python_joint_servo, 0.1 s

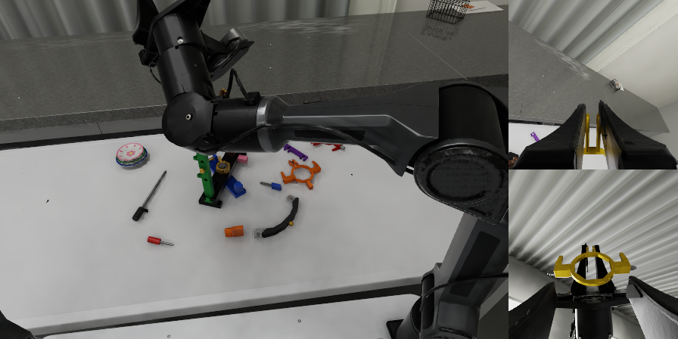R joints 64 99 -79 51 -64 74, 337 51 446, 86 24 46, 18 69 -70, 64. L joints -19 100 -135 -18 56 -36, 431 80 495, 81 -51 -29, -18 -69 71, 13. Camera -172 -31 582, 72 -4 -70, -9 -99 -4
right.servo_j([1.113, 1.722, -1.375, 0.898, -1.115, 1.289])
right.gripper.move(0.064)
left.servo_j([-0.329, 1.740, -2.358, -0.316, 0.977, -0.630])
left.gripper.move(0.013)

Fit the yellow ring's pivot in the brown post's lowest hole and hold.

right.servo_j([1.100, 1.735, -1.401, 0.900, -1.098, 1.283])
left.servo_j([-0.327, 1.739, -2.357, -0.321, 0.978, -0.630])
left.gripper.move(0.000)
